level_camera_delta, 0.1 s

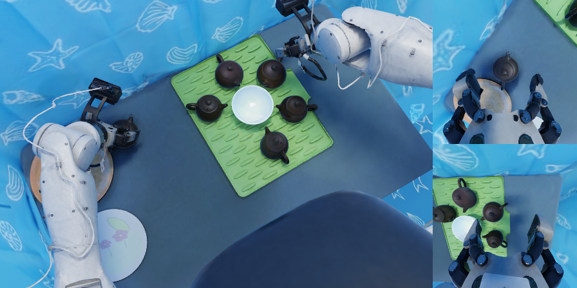R 201 877 499, -25 86 44, 88 0 48, 104. L -256 944 300, 17 87 46, 94 1 -35, 105. Camera 1029, 0 97 26, 100 0 0

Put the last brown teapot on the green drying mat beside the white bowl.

R500500500500500500500 L502528502499503500499
